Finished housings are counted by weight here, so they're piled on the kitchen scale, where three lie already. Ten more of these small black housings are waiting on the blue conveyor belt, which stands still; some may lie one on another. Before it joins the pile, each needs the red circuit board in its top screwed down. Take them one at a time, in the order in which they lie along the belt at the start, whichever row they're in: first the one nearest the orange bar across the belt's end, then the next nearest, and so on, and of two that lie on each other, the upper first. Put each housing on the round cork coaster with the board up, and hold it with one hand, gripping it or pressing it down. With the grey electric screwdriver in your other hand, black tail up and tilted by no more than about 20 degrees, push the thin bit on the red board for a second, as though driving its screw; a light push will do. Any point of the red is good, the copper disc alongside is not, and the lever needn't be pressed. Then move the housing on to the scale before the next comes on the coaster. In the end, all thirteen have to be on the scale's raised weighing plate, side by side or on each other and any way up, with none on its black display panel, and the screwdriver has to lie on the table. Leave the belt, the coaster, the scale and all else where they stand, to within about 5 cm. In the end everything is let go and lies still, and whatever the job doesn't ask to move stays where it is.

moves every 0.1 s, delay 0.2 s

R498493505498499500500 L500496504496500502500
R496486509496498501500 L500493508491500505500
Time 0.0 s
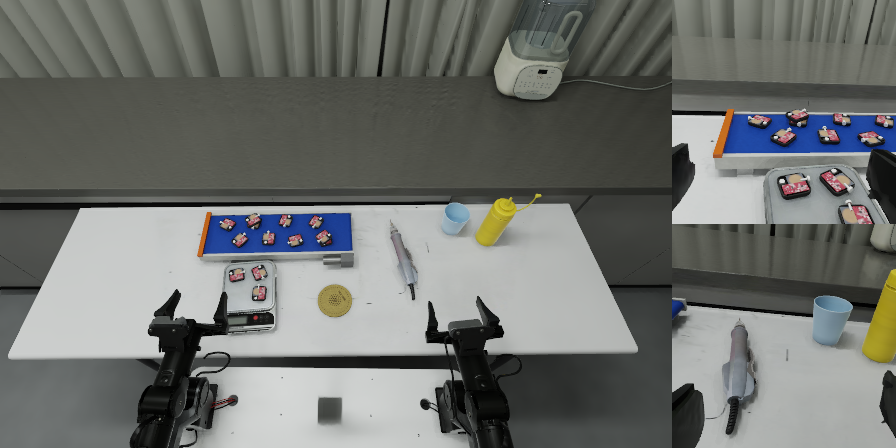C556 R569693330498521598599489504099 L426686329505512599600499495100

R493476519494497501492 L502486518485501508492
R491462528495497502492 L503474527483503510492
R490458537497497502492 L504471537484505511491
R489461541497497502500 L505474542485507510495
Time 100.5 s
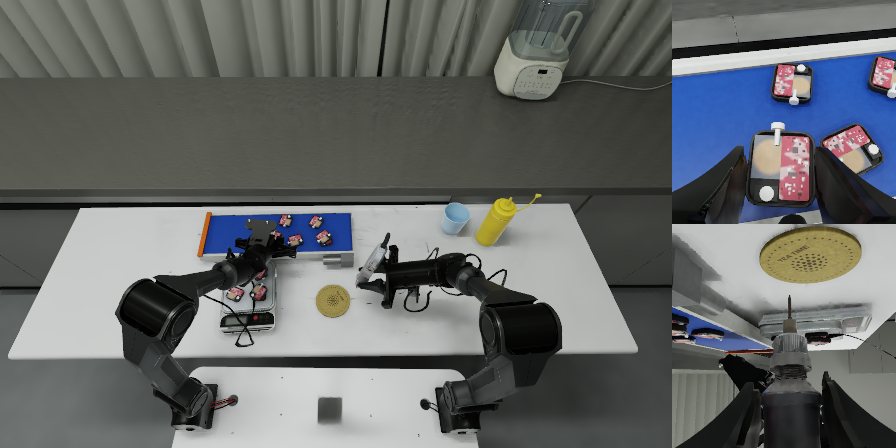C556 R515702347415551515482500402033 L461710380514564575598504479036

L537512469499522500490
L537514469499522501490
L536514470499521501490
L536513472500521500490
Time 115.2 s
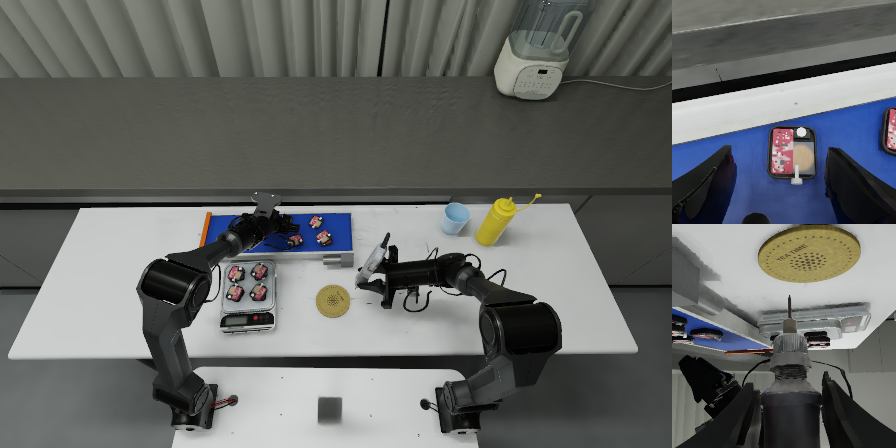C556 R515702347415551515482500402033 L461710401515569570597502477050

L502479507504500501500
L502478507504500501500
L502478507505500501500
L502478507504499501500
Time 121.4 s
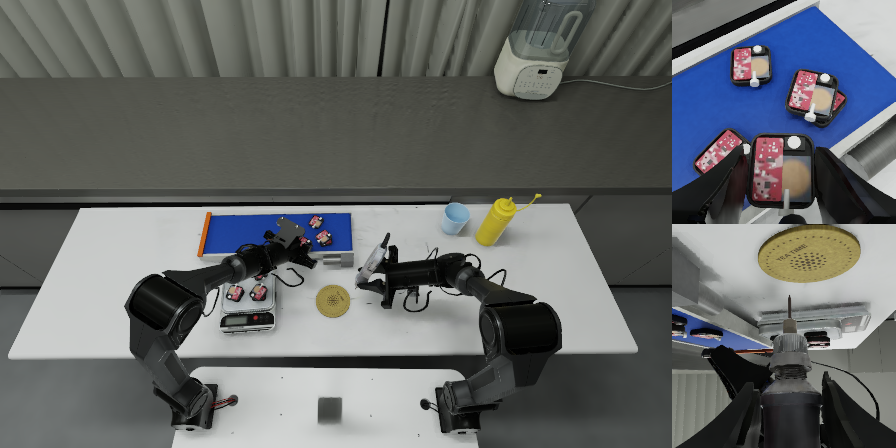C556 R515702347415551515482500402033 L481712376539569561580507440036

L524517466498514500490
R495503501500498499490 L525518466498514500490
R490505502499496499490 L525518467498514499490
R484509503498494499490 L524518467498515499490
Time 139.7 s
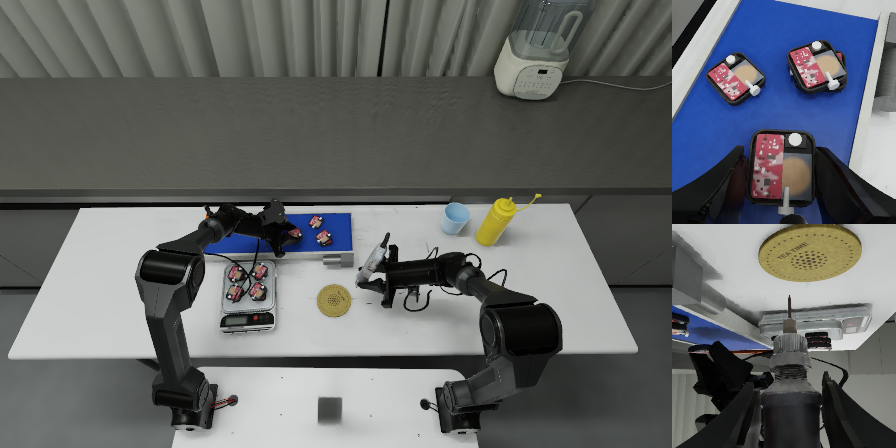C556 R515702347416551515483501402033 L472713388564571529532509406036

hold
hold
hold
hold
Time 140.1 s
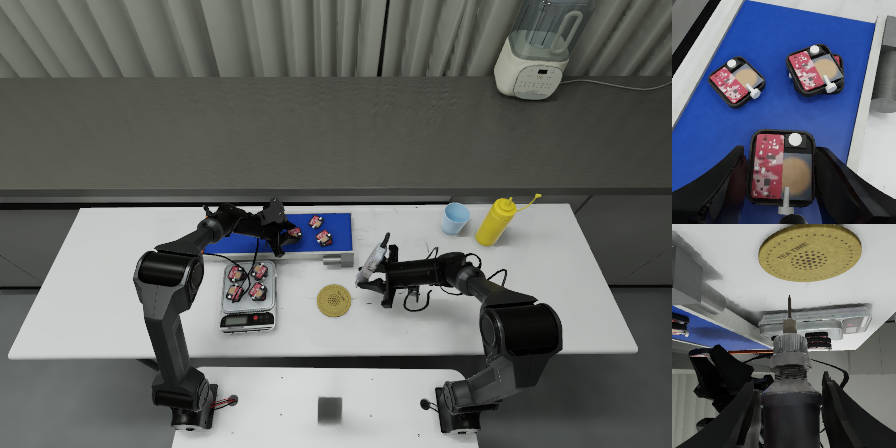C556 R515702347416551515483501402033 L472713387564571529531510406036

L508501489496497506490
L514503478493493513490
L521504470494488518490
L522506468497485520490
L521507470504484518490
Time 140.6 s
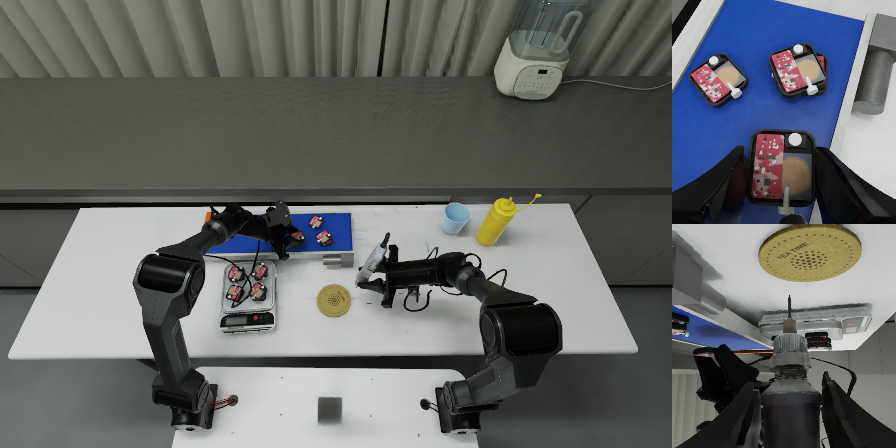C556 R515702347416551515483501402033 L476713381555579527535507407036

L519507474509483516490
L519508477514486509490
L521507479516489503490
R495502501499498500490 L525507481515494496490
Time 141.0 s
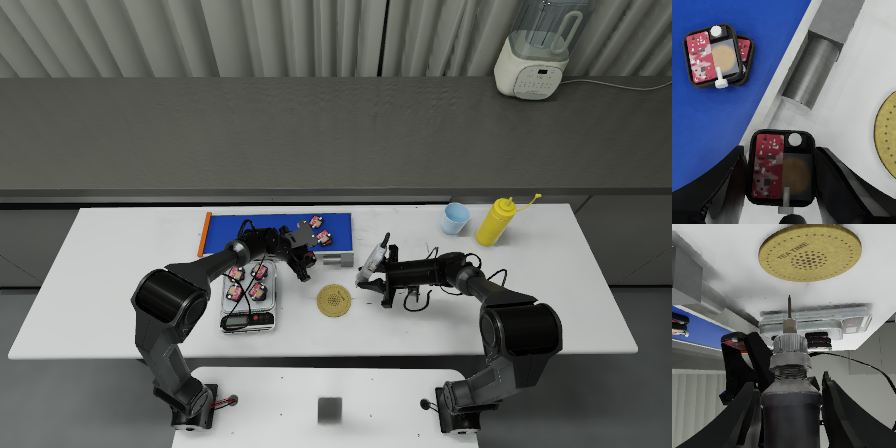C556 R515702347416551515483501402033 L483716366533588534547516413036

R491504502499496500490 L529506481512497490490
R484506503498494500490 L533506480510501482490
R481507503498493500490 L534505480507505477490
R484506502498493500490 L530501486507507480490
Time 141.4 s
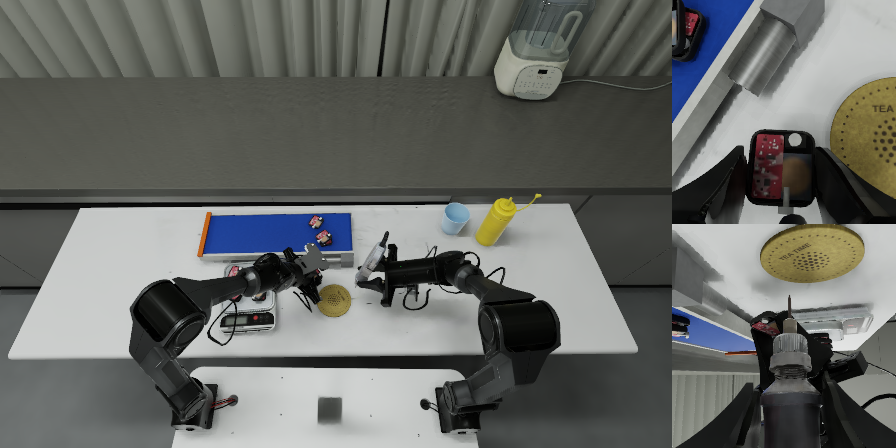C556 R514703348415552513484500401033 L488721356532584544556521420036

R487504501499494500490 L529500488504510482490
R489503500499495500490 L527500489503512485490
R490502499499495500490 L527502488501513486490
R491502499499495500490 L524504488500514488490
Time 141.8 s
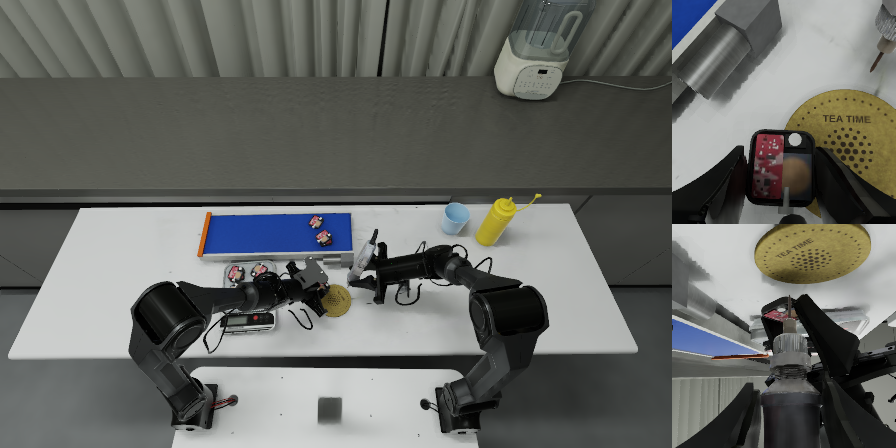C556 R510705349415552508489498401033 L493722351547576545557512419036

R492501498500496500490 L520505490500511490490
R493500497500496500490 L518505491500509492490
R494499497500496500490 L517505492500508495490
R494499498500496500490 L516505492500508496490
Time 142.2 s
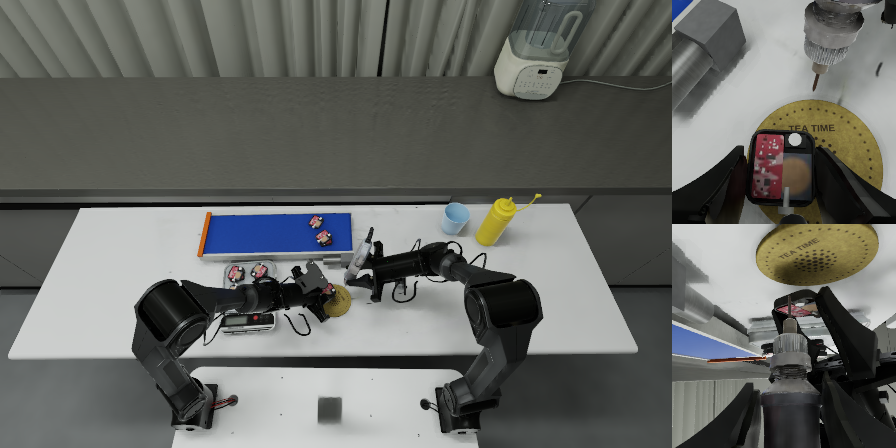C556 R508706350415552506492497400033 L496724348555573540552507415036

R494499497500496500490 L516506492500508496490
R494499497500496500490 L517506490500509496490
R495499496500497501490 L517504492500508496490
R497498496 L516502493501507496490
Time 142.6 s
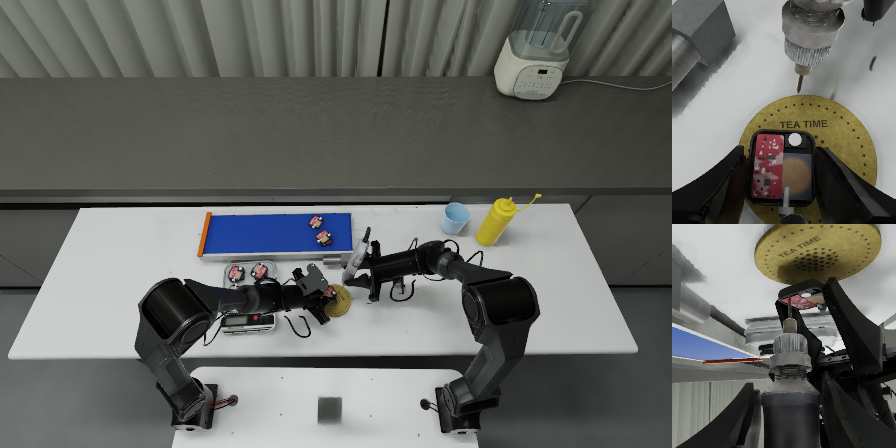C556 R507707351415552504493497400033 L497725347555574538551506414036

R497498496 L515501495501507496490
R497497496 L514500496501507495490
R497497496500497501490 L513501497501506495490
R498497497 L513500497501506495490
